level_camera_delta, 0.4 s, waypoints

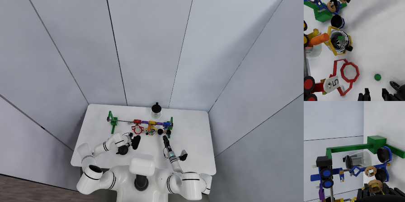R 140 1305 475, -27 24 93, -2 97 -25, 32. L -132 1270 462, 13 91 39, -30 41 -86, 26. Camera 1409, 2 84 54, 100 -3 0

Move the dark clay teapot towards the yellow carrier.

R500500511505499498468 L491512488487470485499
